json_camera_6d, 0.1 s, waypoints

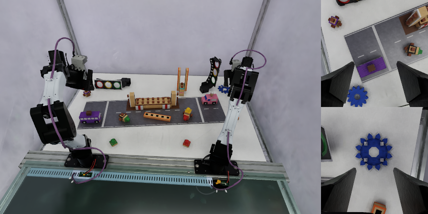R 452 -149 1230, -7 -6 100, 99 -8 7, 70. L -381 -107 962, 25 -6 97, 95 21 -23, 80. Camera 819, -1 -73 -69
{"right": {"position": [0.452, -0.149, 1.230], "rotation": [-0.072, -0.995, -0.063, 0.995, -0.077, 0.066], "gripper": 0.070}, "left": {"position": [-0.381, -0.107, 0.962], "rotation": [0.192, -0.975, -0.114, 0.950, 0.214, -0.230], "gripper": 0.080}}

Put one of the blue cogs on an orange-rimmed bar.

{"right": {"position": [0.449, -0.144, 1.242], "rotation": [-0.073, -0.995, -0.063, 0.995, -0.077, 0.067], "gripper": 0.070}, "left": {"position": [-0.381, -0.107, 0.962], "rotation": [0.190, -0.975, -0.115, 0.949, 0.212, -0.232], "gripper": 0.080}}
